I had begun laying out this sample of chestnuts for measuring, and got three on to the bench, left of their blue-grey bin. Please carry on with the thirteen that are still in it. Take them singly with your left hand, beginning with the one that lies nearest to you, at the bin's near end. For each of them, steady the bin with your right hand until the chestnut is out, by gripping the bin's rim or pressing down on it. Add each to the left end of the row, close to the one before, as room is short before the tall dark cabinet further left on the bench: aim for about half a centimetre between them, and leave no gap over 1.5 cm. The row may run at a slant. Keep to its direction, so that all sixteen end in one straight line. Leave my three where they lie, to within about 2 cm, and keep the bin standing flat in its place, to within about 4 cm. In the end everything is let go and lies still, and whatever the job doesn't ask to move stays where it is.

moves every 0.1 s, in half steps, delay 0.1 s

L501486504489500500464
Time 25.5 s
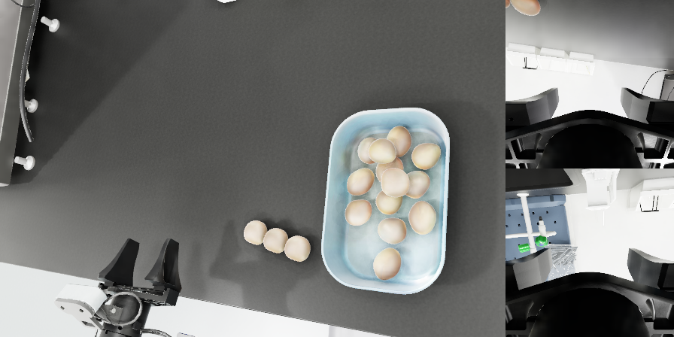C556 R520633252516517597402493517086 L369640272510527596401514507086

L500474508479500501464
L504454521466500502478
L507440531462500500500
L515444543459502500500
L521452552458504499500
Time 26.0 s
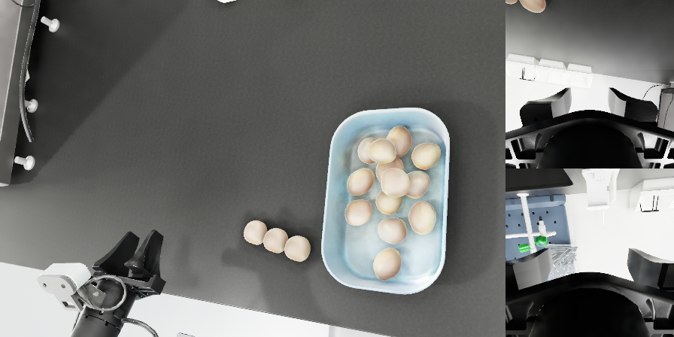C556 R520633252516517597402493517086 L369635274510545589401515504050

L520468542466504499500
L516478529479504501500
L512488516489504500500
L510492507493502498500
L506490503
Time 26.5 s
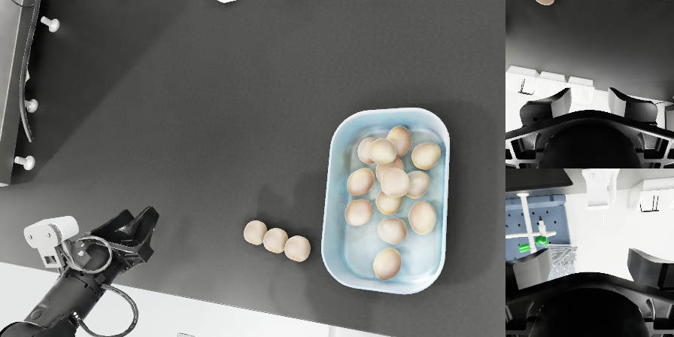C556 R520633252516517597402493517086 L372631281511561578401515502050

L504490502
L504490502
L503490503
L503492500
L501496499
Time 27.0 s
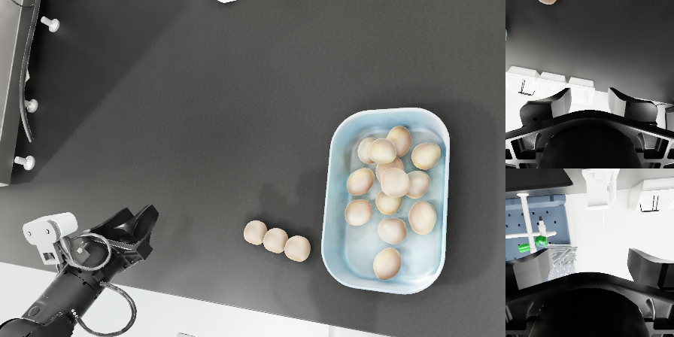C556 R520633252516517597402493517086 L372630281512562578401516502050

hold
hold
hold
R497488506491500508460 L521498508494506497500
R494478511482498516460 L542498513486510494500
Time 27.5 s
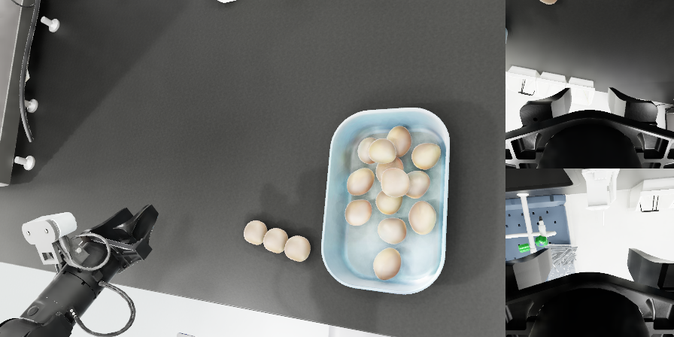C556 R520633252516518597402493517079 L373630281512562577401516503050

R488460525474496525460 L563500518478514491500
R483434538475496529460 L574502518473514489500
R480432546476496527461 L582506514471514492500
R479442547479494525478 L583510510472514493500
R477450546481494523500 L582512506473514495500
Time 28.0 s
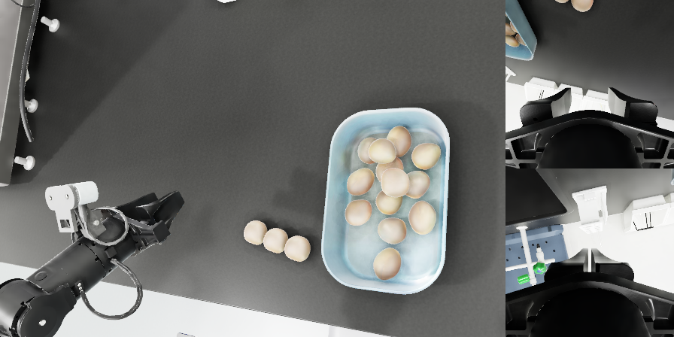C556 R517630257509540591404480518002 L387629285524572564403523510050

R474456549482494522500 L579514500473512498500
R471458551484492521500 L581518493473512500500
R470462553485490519500 L578516490473510500500
R467464553487488518500 L577520483474510502500
R464466553487488518500 L574522477476510503500
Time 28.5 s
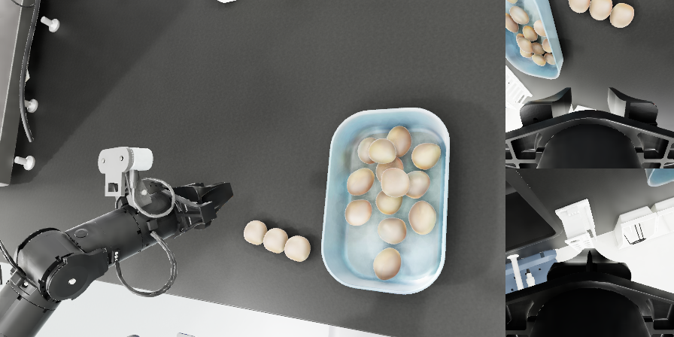C556 R511626266497555583407468518000 L406633286530583547405526515050

R466468551488490517500 L572522474476510503500
R464472550488490514500 L569522468476508506500
R461474550488488514500 L568524464477508508500
R460476548488490517500 L565524461478508509500
R453480555485488519500 L561524457480506511500
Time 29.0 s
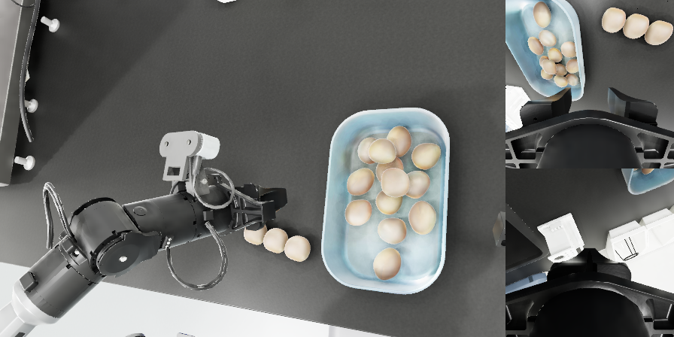C556 R505627276486566574410461518000 L423639282530590531405526518050

R444482563484486521500 L557524452480506511500
R440484564482486522500 L553524451481506512500
R436488563485484522500 L549524446483506514500
R433492560485484522500 L546526441483506514500
R432492556485484522500 L542524439484504512500
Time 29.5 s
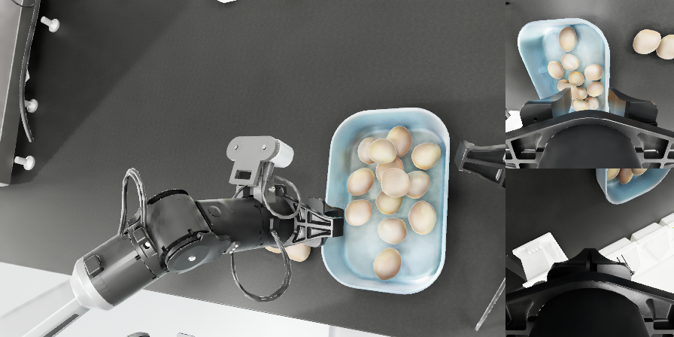C556 R496631289473574562415452520000 L439646275525595518405521522050

R429494553485484522500 L536522439485504514500
R428494548485484522500 L530520439487504515500
R426492544485484522500 L525518439488504517500
R424494541486484524500 L509506454490502512500
R422494537486484524500 L493494469494500508500
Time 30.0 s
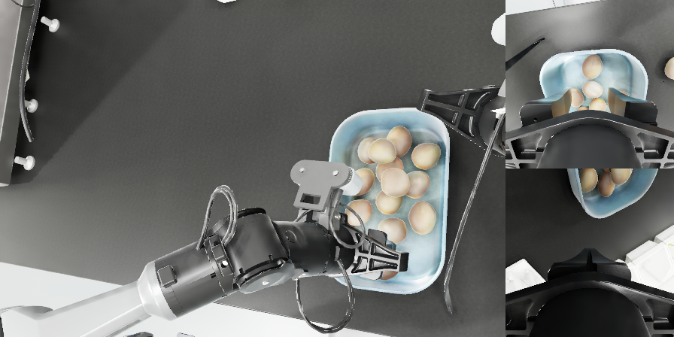C556 R485639302461579547419446524000 L451655265519598509404516524050

R422492534488484522500 L482486478496500507500
R427488527491484522500 L479482484497500506500
R433478519492484521500 L476480486497500506500
R442470511496484520500 L473478489
R447460505498486518500 L472476488
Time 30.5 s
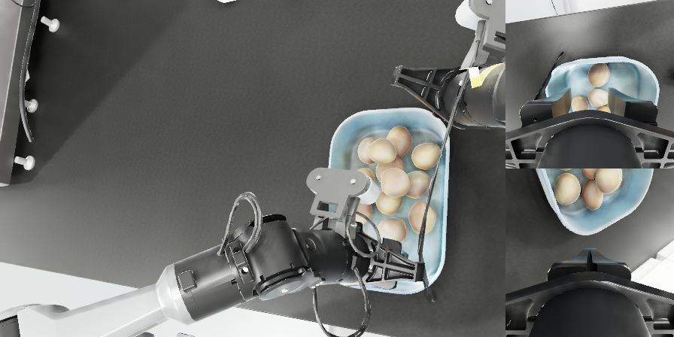C556 R474651310452580535424442529000 L453657263517598508404515525050

R452452501499486517500 L472476488
R456446500502486517500 L473476489
R462438494504488516500 L478478491
R465436492505488514500 L483482494
R465436492505488514500 L489492497
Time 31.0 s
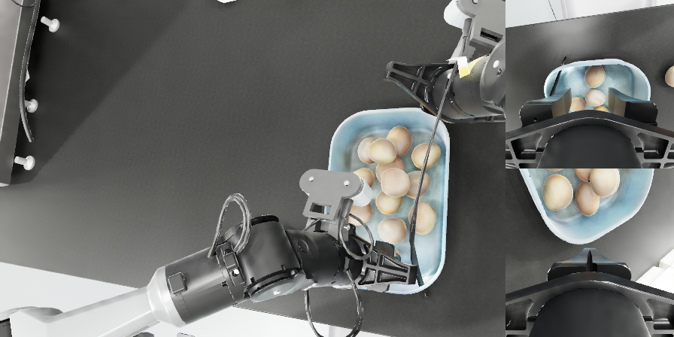C556 R470656313449580531425441530000 L451654262516599507404514525050

R463436493505488514500 L492500497
R462438492504488516500 L494504500
R462434492504486516500 L497504500
R466430490505486514500
R471426489507488513500
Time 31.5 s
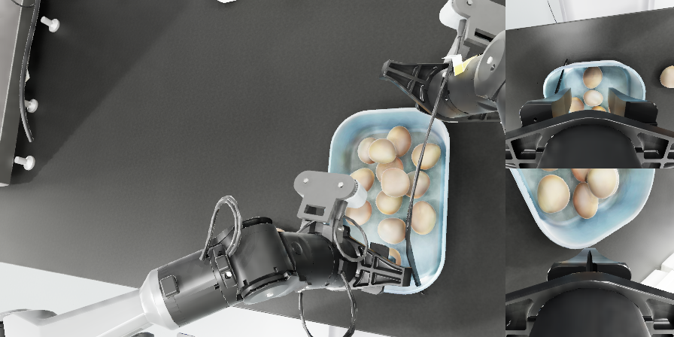C556 R468658314447580529426440531000 L450654261515599506404513524050

R474422486508488512500
R474422486508488512500
R474422486508488512500
R475422485508488512500
R478432485507490510500
R482448487505492509500
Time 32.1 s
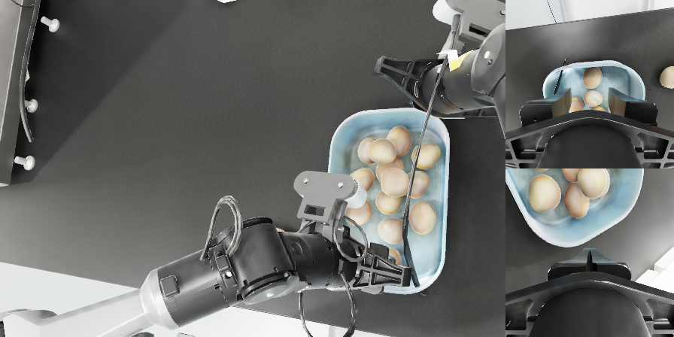C556 R466654314445578529427438529000 L450654261515599506404513524050

R489472491503496506500
R495490494
hold
hold
hold
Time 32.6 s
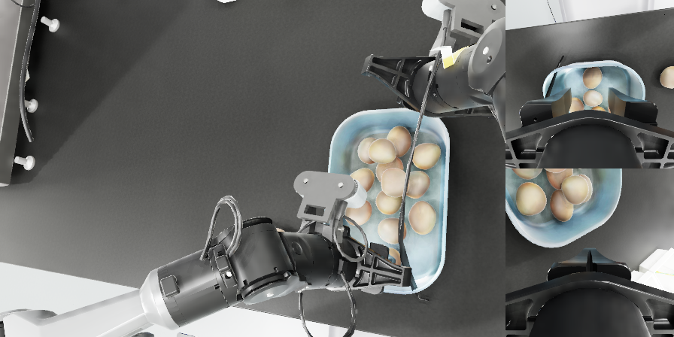C556 R464649313441576529428435525000 L450654261515599506404513524050

R503510497497502500500 L501520501498500504500
R506518495494502500500 L503540500497500508500
R504526496493502498500 L503562500494500514500
R504530496492502500500 L504572502494500517500
R503534497492502500500 L506568500495500515500
R503532497493502498500 L507552502497500511500
R504534499493502498500 L508538500497500508500
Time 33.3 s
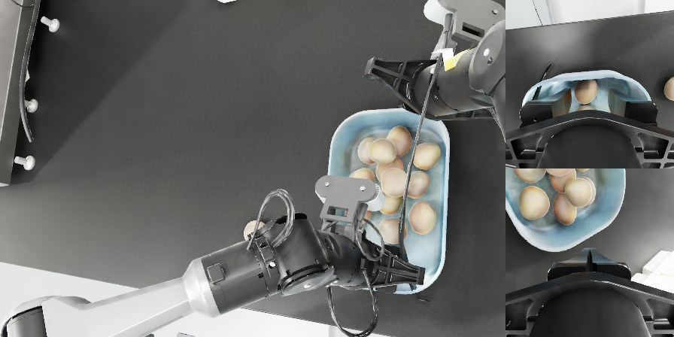C556 R464651312441576527429435527000 L449666261505600502403504523050

R504534499493502498500 L508530500498502507500
R506534500493502498500 L507526499
R506532500493502498500 L507520499498502504500
R504532502493502498500 L507516499
R506530500493502498500 L504510499
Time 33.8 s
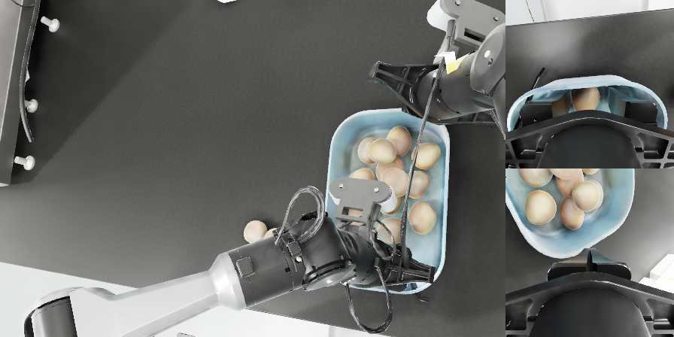C556 R464655312441577524428437529000 L449672261501600500403501523050

R506528500493502498500 L504504499
R506526497493502498500 L504504499
R506524497494502497500 L504504499
R507520499 L504504499
R507516499 L504504499
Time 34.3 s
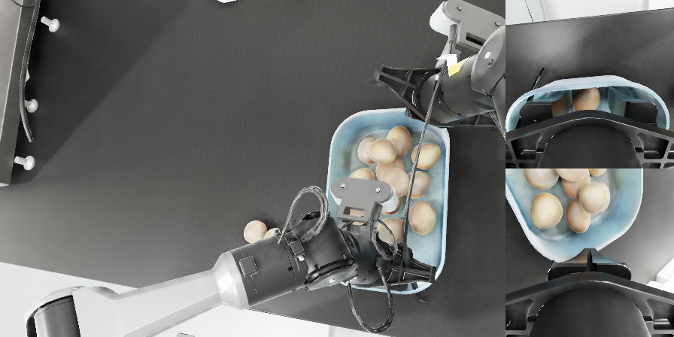C556 R464658311442578522428438531000 L449672261501600500403501523050

R506516500 L503504497
R506514500 L501504499
R507514499 L500504497
R506514500 L499504499
R504512499 L499504499
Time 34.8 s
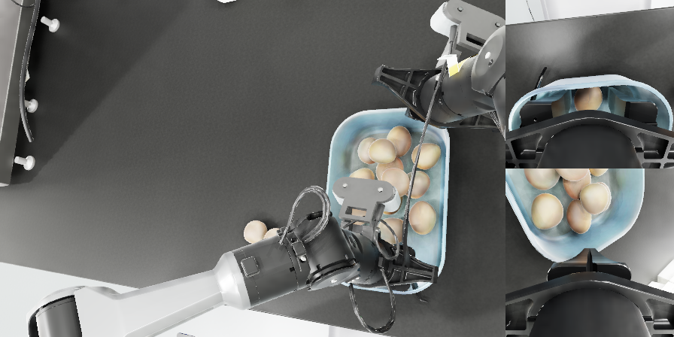C556 R464658311442578522428438532000 L450672261501600500403501523050

R504512499 L499504499
R504510499
R504510499
R504510499
R504508499
R504508499
R504508499
R503506500 L499498499
R501506499 L497492500
R501506499 L497492500500500503467
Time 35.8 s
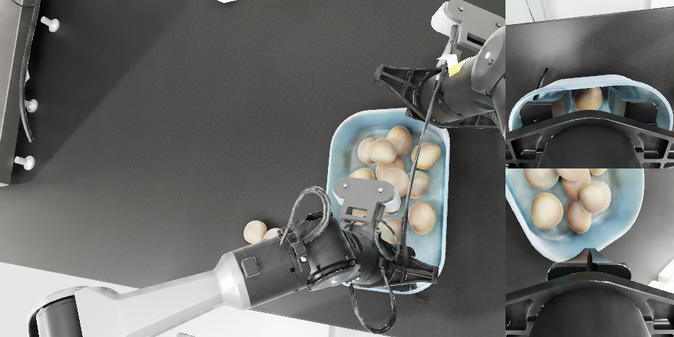C556 R465658311442578522429438532000 L450672261501600500403501523050

R501506499 L497494500500500503467
R501506499 L497494500499500501481
R501506499 L497494500499500501483
R501506499 L494494500499500501483
R501506499 L494494500499498501483
R501506499 L497476500502498496490
R501506499 L497456500503498492490
R501506499 L497416500509500481490
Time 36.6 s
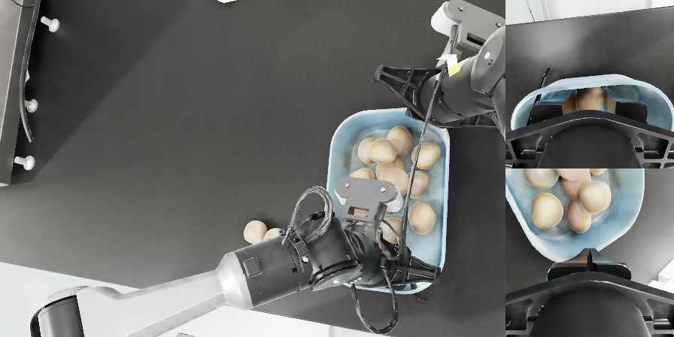C556 R465658311442578522428438532000 L451671261501600501403501524035

R501506499 L497382500512500472490
R503506497 L497396500511500473490
R503506497 L497424500509500481490
R501506499 L496462501505498490490
R503506497 L497482503503498494490
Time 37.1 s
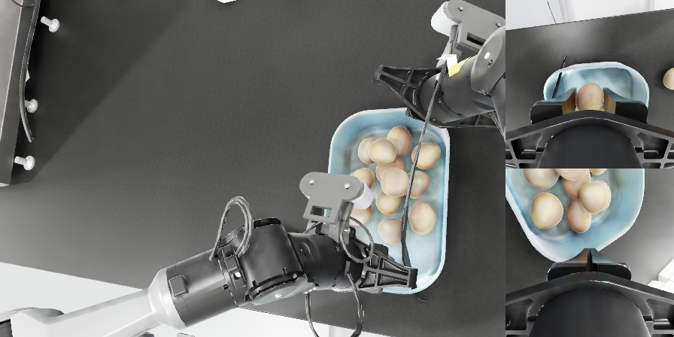C556 R465658311442578522428438532000 L451655261514599506404513524035

R501506499 L499490501
R501506499 L500490503
R501506499 L500490503
R503506497 L500490503
R503506497 L500492503
R501506499 L501494504
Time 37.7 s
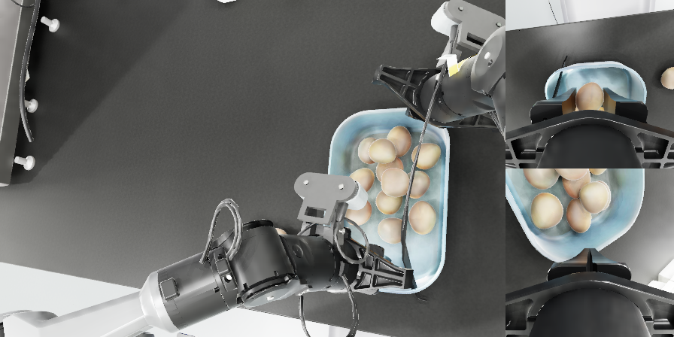C556 R465658311442578522428438532000 L450653261515599507404513524035

R501506499 L503498503
R501506499 L503498503
R503506497
R503506497
R501506499
R503506497 L487500507503512500490
R501506499 L471502510506522503490
R501506499 L453502514508538506490
R503506497 L443502521511544506490
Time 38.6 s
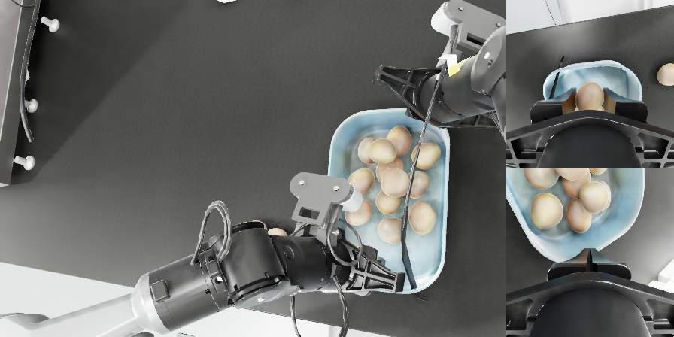C556 R465658311442578522428438532000 L447653261516598507406513530035

R503506497 L437502523511550506490
R501506499 L437504523511550506490
R501506499 L437504523512552508490
R503506497 L438506522512552508490
R503506497 L438506522512552508490
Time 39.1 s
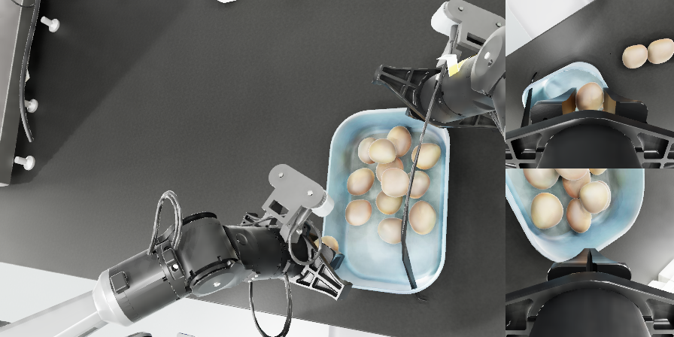C556 R465658311442578522428438532000 L434652265515598509420507560035

R503506497 L438508522512550508490
R501506499 L438510522512550508490
R501506499 L438512522512550508490
R501506499 L440514523512550510490
R503506497 L440514523512550510490
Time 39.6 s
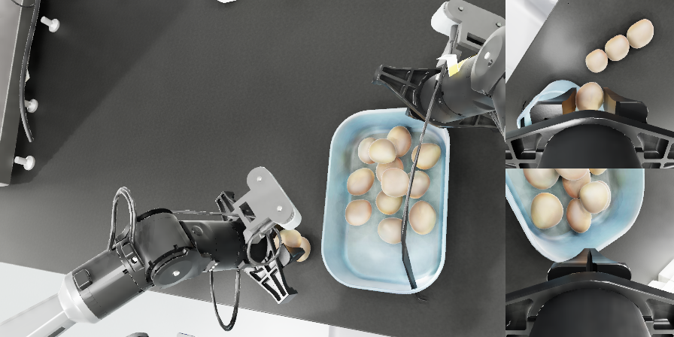C556 R465658311442578522428438532000 L421653269515598512445498584035

R503506497 L440516523511550512490
R503506497 L438518522511550512490
R503506497 L438520522511550515490
R501506499 L440522521509550516490
R501506499 L441522522509550516490
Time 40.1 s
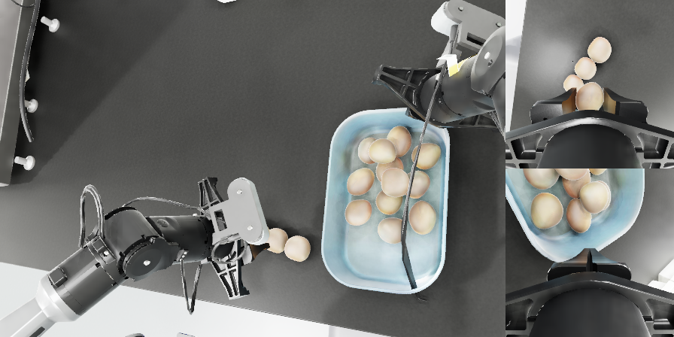C556 R465658311442578522428438532000 L407654273514598516477488597035

R501506499 L440522521508550514490
R503506497 L438522522507550516490
R503506497 L438524522505550517490
R501506499 L440534521498550518490
R501506499 L444542516494546520490
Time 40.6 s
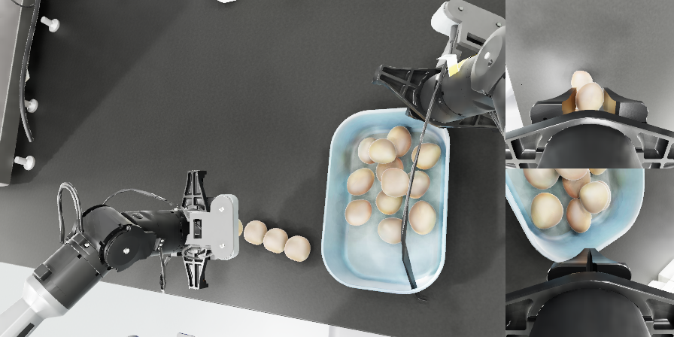C556 R465658311442578522428438532000 L394656278510598518512481597035

R503506497 L463538510491532514490
R503506497 L476548503484520512490
R501506499 L486554500480512511490
R503506497 L489556497478510509490
R503506497 L492548497480508508490
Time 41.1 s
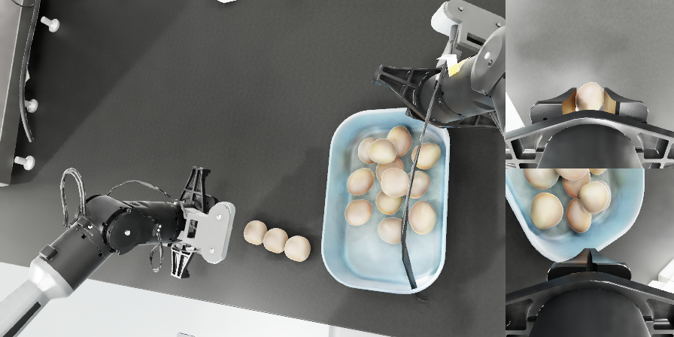C556 R465658311442578522428438532000 L387662280505599513532486594035

R501506499 L493540498483506505490
R501506499 L497536497483502505490
R503506497 L500532497486502505490
R503506497 L503532497484500504490
R501506499 L503532494484500504490
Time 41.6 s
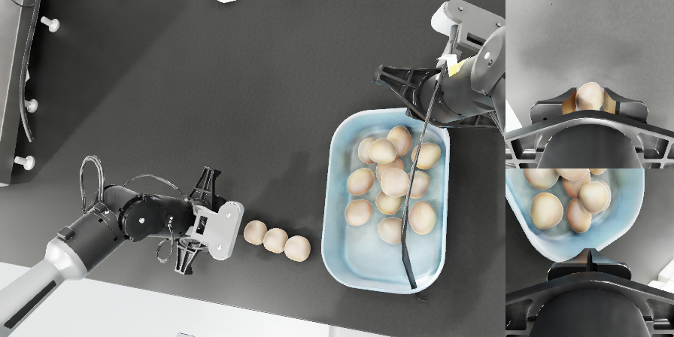C556 R465658311442578522428438532000 L386667280502600506536493593035

R501506499 L503530494484500504490
R503506497 L503524494487500504490
R503506497 L500518494489500502490
R503506497 L500516494490500501490
R503506497 L499514493491500503490
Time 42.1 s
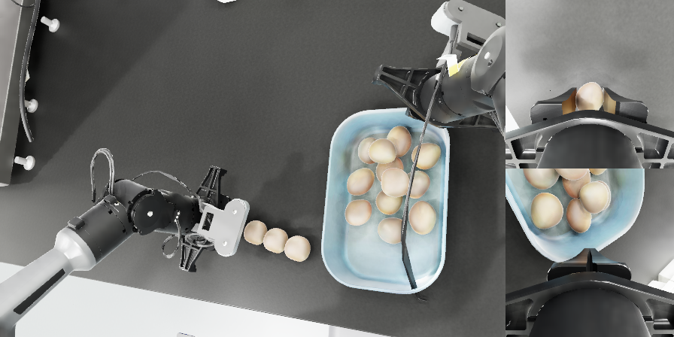C556 R465658311442578522428438532000 L386669280501600503536497593035

R501506499 L500514492491500503490
R501506499 L500516492490500501490
R503506497 L500512494493500501490
R503506497 L500506494
R501506499 L502502496
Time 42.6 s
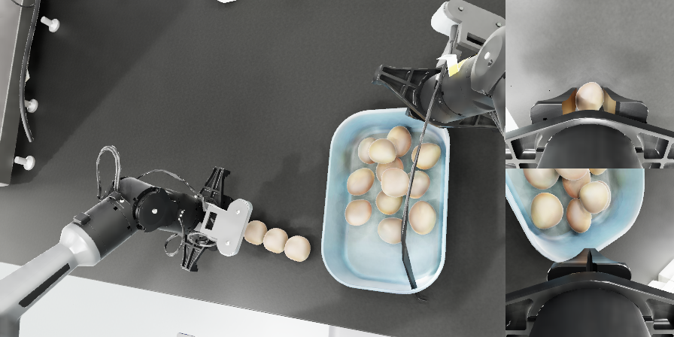C556 R465658311442578522428438532000 L386671280500600501537499593035

R503506497 L502502496
R503506497
R503506497
R503506497
R503506497
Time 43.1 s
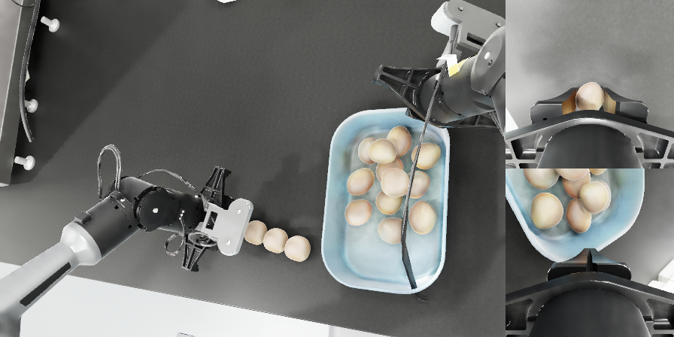C556 R465658311442578522428438532000 L386671280500600501536499593035

R503506497 L504502496
R501506499 L509504495
R501506499 L507506496
R503506497 L506508495
R503506497 L504506496499498501514
R503506497 L503504497500498500513
R501506499 L503502497500498500510
R501506499 L503502497
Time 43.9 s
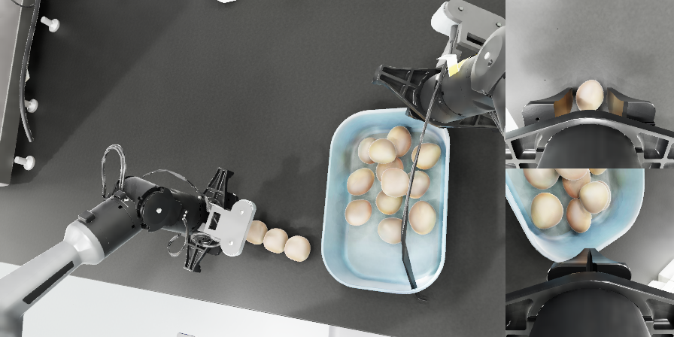C556 R465658311442578522428438532000 L386672279500600500536500593047

R503506497 L503502497
R503506497
R503506497 L501482499507498496500
R501506499 L501460499516498493500
R501506499 L516438499523490487500
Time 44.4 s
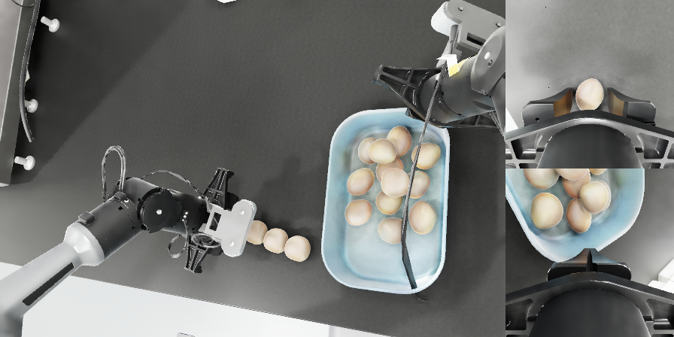C556 R465658311442578522428438532000 L387671279501600501536498593048

R501506499 L530426500526482484500
R503506497 L550436495516470482500
R503506497 L564448489508460482500
R501506499 L575460490501454483500
R501506499 L584464496498452483500
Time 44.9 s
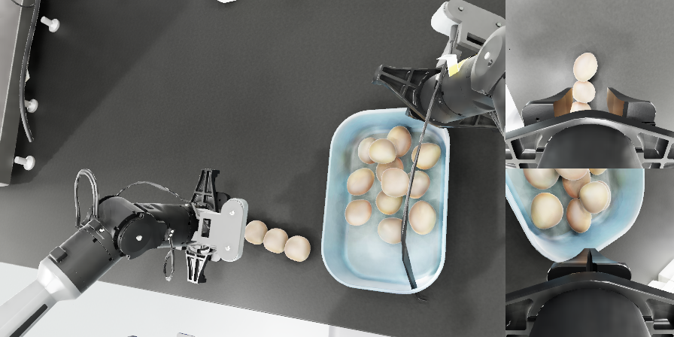C556 R465658311442578522428438532000 L395661278508599513519485597048

R503506497 L585466497493450484500
R503506497 L586472496492450486500
R503506497 L587476493491450487500
R501506499 L588478495491450487500
R503506497 L588478495489452488500
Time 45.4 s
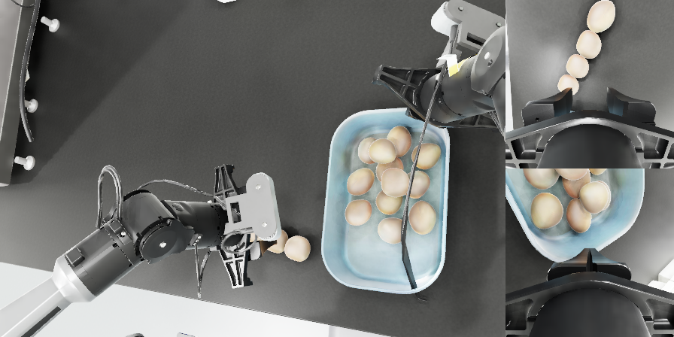C556 R465658311442578522428438532000 L412656276512598513484489598048

R503506497 L588480495489452488500
R503506497 L588482495490452490500
R503506497 L588482495490450490500
R501506499 L588484495490450490500
R501506499 L585484494492452491500
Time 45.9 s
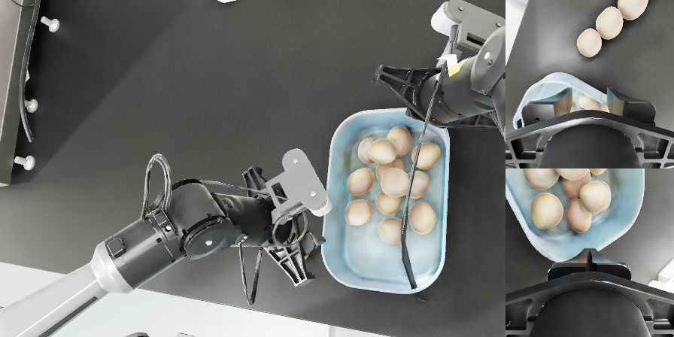C556 R465658311442578522428438532000 L430655274512599509452498588048

R503506497 L560484496495466494500
R503506497 L552482498496470493500
R501506499 L548480499497472491500
R501506499 L551478499497472491500
R503506497 L541476500499480493500
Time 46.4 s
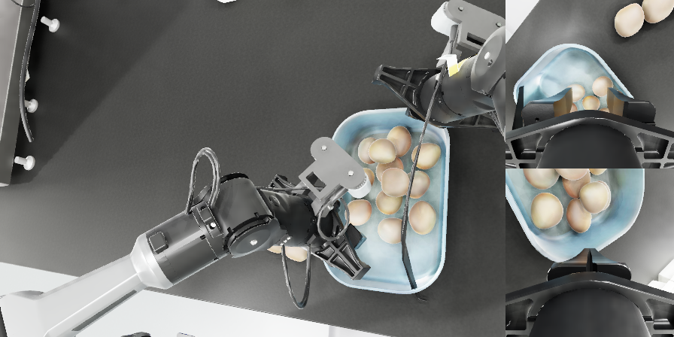C556 R465658311442578522428438532000 L442655273512599507432503573048

R503506497 L534476501502484493500
R501506499 L530476502502486493500
R501506499 L527476502502488493500
R503506497 L525474504503488494500
R503506497 L523474504503490494500
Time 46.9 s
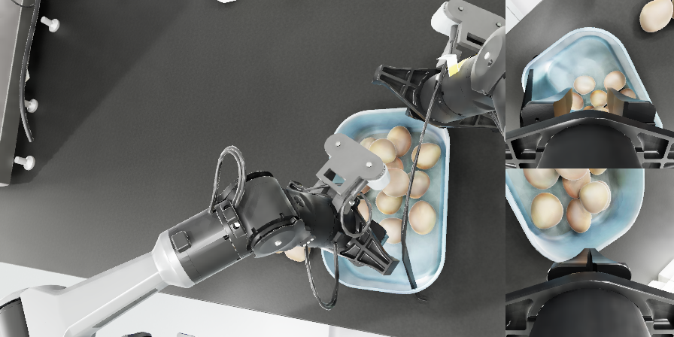C556 R465658311442578522428438532000 L449656272512599506424505564048

R501506499 L523474504503490492500
R501506499 L521474505503490492500
R503506497 L515472505504494493500
R503506497 L513472505504498493500
R501506499 L508472506506500495500
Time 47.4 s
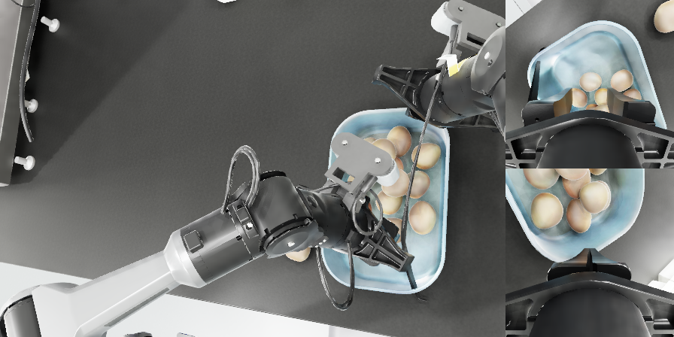C556 R465658311442578522428438532000 L452656271512599506419506559048

R501506499 L505472506506500495500
R503506497 L505472506506500495500
R503506497 L505472506506502495500
R501506499 L504474507506502495500
R501506499 L501478504504502496500
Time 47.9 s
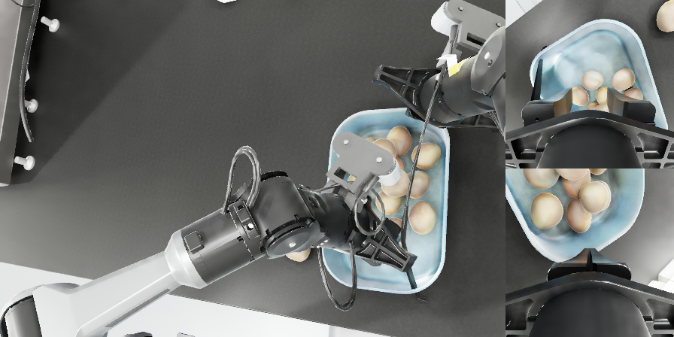C556 R465658311442578522428438532000 L452655271513599506419507558048

R503506497 L501484504
R503506497 L500490503
R503506497 L500496503
R503506497
R501506499
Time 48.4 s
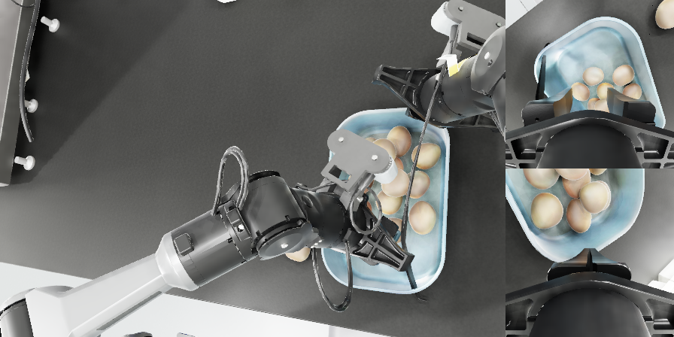C556 R465658311442578522428438532000 L453653272514599507419507559048

R501506499
R503506497 L500520500498500504500
R503506497 L500540500494500508500
R503506497 L500568500491500514500
R501506499 L499590499488500519500
R501506499 L499584499489500518500
R503506497 L500566500491500514500
R503506497 L501552499494500511500
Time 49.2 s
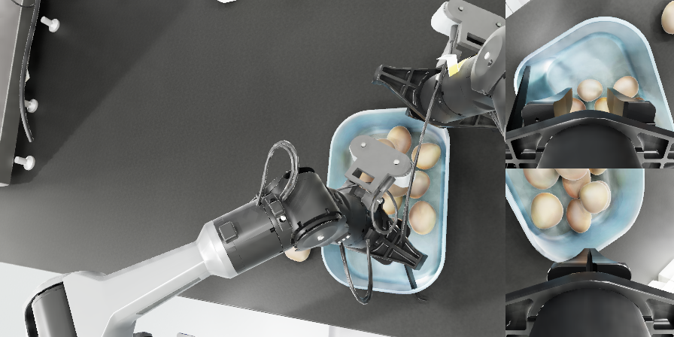C556 R465658311442578522428438532000 L452665272505600502419502559048

R501506499 L501540499496500507500
R503506497 L499532499496500507500
R503506497 L499524499
R503506497 L500518500
R501506499 L499514499499500501470
